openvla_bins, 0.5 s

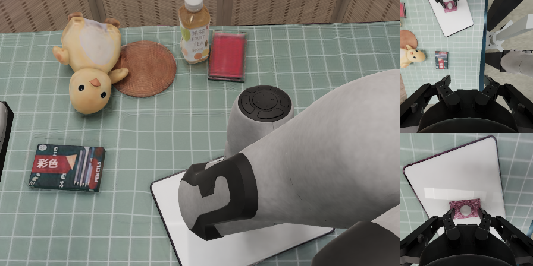R 79 132 895, -1 52 85, 9 85 -52, 62. L -270 86 594, 1 50 87, 2 87 -50, 85. Camera 867, 0 -50 -87

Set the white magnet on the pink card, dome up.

128 106 89 128 128 128 186 128 128 128 128 128 128 255
